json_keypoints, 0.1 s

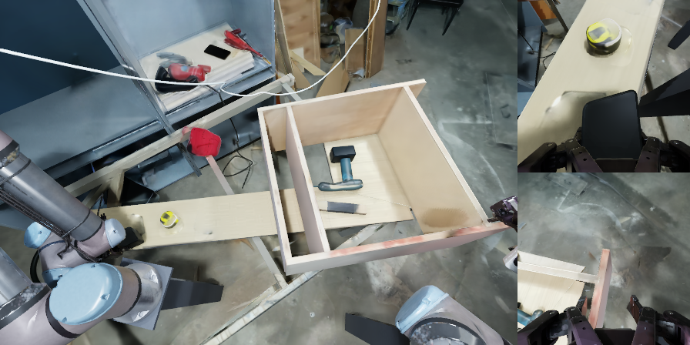R 294 -466 347, 19 -19 -96, -86 -50 -7, 64. L 145 640 9, 17 -24 -96, -81 -59 0, 71. Camera 74 18 966, 41 15 -90, 19 -98 -8
{"right": {"points": [271.2, -443.1, 462.3, 329.9, -445.1, 349.6, 257.7, -486.7, 343.7]}, "left": {"points": [124.4, 668.8, 124.0, 108.1, 613.6, 9.4, 181.3, 667.1, 9.1]}}

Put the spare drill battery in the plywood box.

{"right": {"points": [271.3, -443.1, 462.2, 329.8, -445.3, 349.5, 257.9, -486.6, 343.7]}, "left": {"points": [125.2, 668.7, 141.9, 125.4, 625.7, 27.1, 165.9, 655.4, 27.1]}}
